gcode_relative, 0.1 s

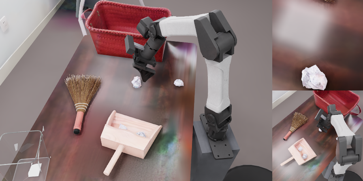R 232 -300 56, 49 2 -87, -1 -100 -2, 73. Camera 358 516 837, -8 -68 -73, -99 11 0

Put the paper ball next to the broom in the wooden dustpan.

G91 G1 X3.6 Y0.3 Z-4.9 A0.1 B0.1 C0.0 S73.2
